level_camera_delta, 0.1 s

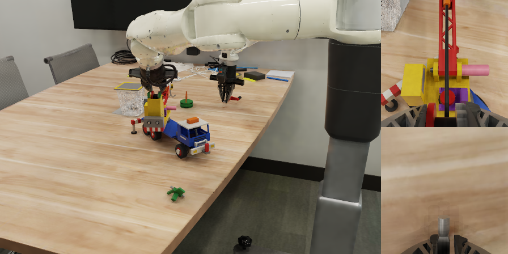R 145 495 1506, -4 100 2, -88 -5 47, 8. L -114 355 1176, 4 77 64, 100 1 -7, 28. Camera 529, 0 38 93, 100 1 0

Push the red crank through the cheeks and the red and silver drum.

R496501505500528500492 L500500500500500500488
